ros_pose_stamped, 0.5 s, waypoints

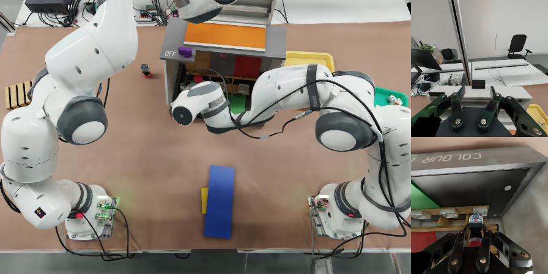R 498 56 163, 78 -12 -62, 15 99 0, 34. L 671 -67 540, 87 -11 -47, -13 -99 0, 66. Camera -88 16 1042, 35 1 -94, 0 -100 -1
right_pose: {position: {x: 0.4981, y: 0.0565, z: 0.1631}, orientation: {x: 0.070, y: 0.897, z: -0.033, w: 0.436}}
right_gripper: {position: 0.0345}
left_pose: {position: {x: 0.6708, y: -0.0668, z: 0.5395}, orientation: {x: 0.856, y: -0.054, z: 0.513, w: 0.033}}
left_gripper: {position: 0.0660}

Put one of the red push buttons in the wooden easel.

right_pose: {position: {x: 0.4973, y: 0.0652, z: 0.1596}, orientation: {x: 0.059, y: 0.898, z: -0.029, w: 0.436}}
right_gripper: {position: 0.0000}
left_pose: {position: {x: 0.6708, y: -0.0670, z: 0.5397}, orientation: {x: 0.856, y: -0.054, z: 0.512, w: 0.033}}
